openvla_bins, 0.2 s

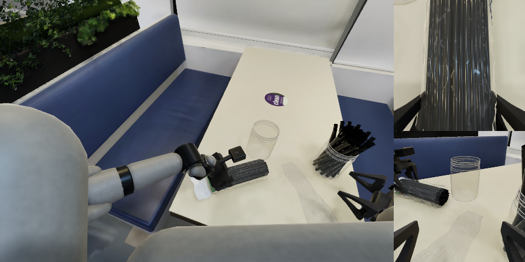R 441 155 565, -69 -46 56, 73 -49 48, 89. L 107 162 690, 55 44 71, 30 69 -66, 65. Base. Camera 648, 0 -69 -72

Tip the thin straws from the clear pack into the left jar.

128 128 128 128 128 128 253 129 129 123 126 131 127 178 128 128 128
